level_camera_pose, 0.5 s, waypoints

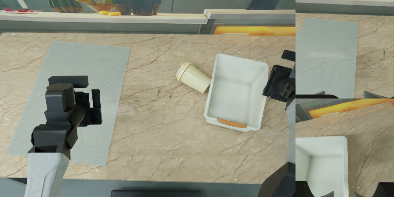R 405 717 405, 15 72 67, 96 6 -29, 36. L -202 670 312, 1 67 75, 100 -1 0, 74. Camera 898, -2 88 47, 100 2 0
R601679351515572567596506471036 L450667328501567575600499500074

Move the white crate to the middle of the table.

R602683354514572568596507472038
